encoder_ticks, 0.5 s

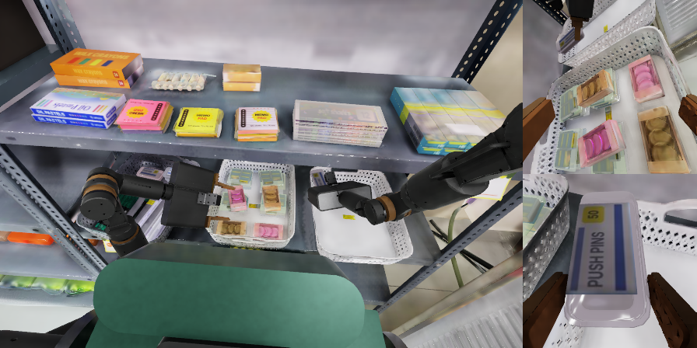R joints 44 101 93 111 -9 -28 5, 510 -194 106, 76 15 -63, 25 -97 7, 44. L joints 40 123 -76 -120 -29 125 52, 374 80 172, 29 -79 -54, -83 7 -55, 71. Camera -15 -17 697, 69 2 -72, 7 -100 4
2552,3192,3111,3305,1951,1731,2107,44,2504,3451,1187,686,1722,3466,2638,71

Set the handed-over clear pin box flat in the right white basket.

2541,3179,3071,3299,2020,1763,2196,30,2504,3451,1187,686,1722,3466,2638,71
